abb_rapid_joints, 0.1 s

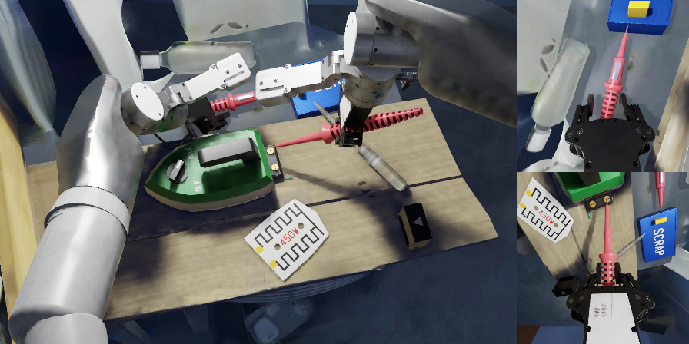R joints 105 27 -122 -79 54 48 49, 480 -136 167, 2 9 -100, 97 -23 0, 21. L joints -70 2 118 -21 -61 3 -37, 627 28 23, 34 -50 -80, -93 -28 -23, 44. Camera 124 68 1119, 32 -7 -95, -22 -97 0
T_ROB_R: MoveAbsJ [104.6,27.1,-122.4,-78.5,54.3,47.9,49.4], vmax, fine, tool0;
T_ROB_R: g_MoveTo 21.0;
T_ROB_L: MoveAbsJ [-70.2,1.8,118.2,-21.5,-61.5,2.6,-37.3], vmax, fine, tool0;
T_ROB_L: g_MoveTo 43.9;

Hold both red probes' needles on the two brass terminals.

T_ROB_R: g_MoveTo 0.0;
T_ROB_L: MoveAbsJ [-69.3,1.0,118.3,-19.5,-61.4,2.0,-37.8], vmax, fine, tool0;
T_ROB_L: g_MoveTo 0.0;
